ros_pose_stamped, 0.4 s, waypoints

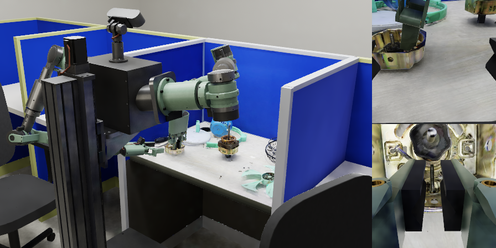R 423 144 38, 16 23 -96, 94 -33 7, 10. L 297 145 76, 94 -29 -17, -29 -96 1, 73. Camera -1035 -1150 871, 72 61 -34, 65 -76 0
right_pose: {position: {x: 0.4228, y: 0.1436, z: 0.0383}, orientation: {x: -0.806, y: -0.576, z: -0.130, w: 0.047}}
right_gripper: {position: 0.0104}
left_pose: {position: {x: 0.2973, y: 0.1453, z: 0.0764}, orientation: {x: 0.758, y: -0.111, z: 0.636, w: 0.097}}
left_gripper: {position: 0.0732}

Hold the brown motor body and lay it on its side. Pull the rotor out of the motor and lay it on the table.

right_pose: {position: {x: 0.4211, y: 0.1371, z: 0.0633}, orientation: {x: -0.805, y: -0.576, z: -0.133, w: 0.046}}
right_gripper: {position: 0.0088}
left_pose: {position: {x: 0.3000, y: 0.1456, z: 0.0774}, orientation: {x: 0.758, y: -0.113, z: 0.635, w: 0.097}}
left_gripper: {position: 0.0745}
